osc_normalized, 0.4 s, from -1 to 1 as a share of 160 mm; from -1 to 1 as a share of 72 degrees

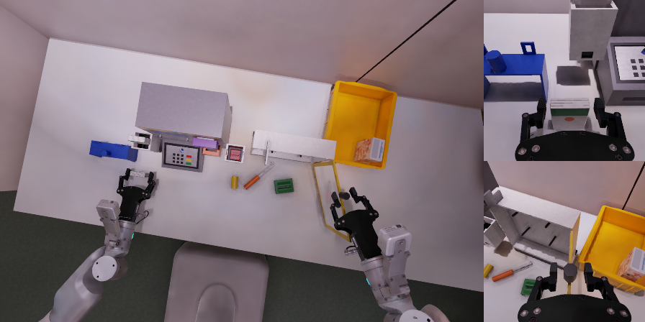R 583 -280 229, 81 33 -48, 38 -92 0, 35. L 556 257 49, 94 0 -34, 0 -100 0, 61. Camera 605 -44 812, 5 1 -100, 14 -99 0

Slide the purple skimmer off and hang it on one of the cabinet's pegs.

[-0.112, -0.010, 0.145, 0.001, 0.000, -0.024, -1.00, 0.000, 0.000, 0.000, 0.000, 0.000, 0.000, -0.77]
